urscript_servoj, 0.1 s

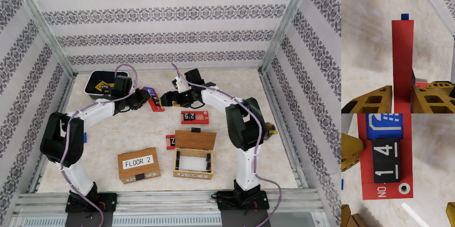R joints 23 115 84 -24 -40 17, 409 -15 121, 17 76 -62, 42 -63 -66, 90. L joints -21 103 68 -7 19 -53, 439 86 127, 55 -54 -64, 18 -67 72, 16. Camera -167 -41 893, 56 2 -83, -1 -100 -3
servoj([0.4060, 2.0019, 1.4729, -0.4123, -0.6975, 0.2891]) # right
rq_move(7) # right
servoj([-0.3641, 1.7945, 1.1938, -0.1294, 0.3306, -0.9287]) # left
rq_move(211) # left

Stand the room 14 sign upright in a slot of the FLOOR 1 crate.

servoj([0.4241, 1.9934, 1.4726, -0.4248, -0.7090, 0.3017]) # right
servoj([-0.3618, 1.7851, 1.1828, -0.1282, 0.3317, -0.9267]) # left
rq_move(255) # left
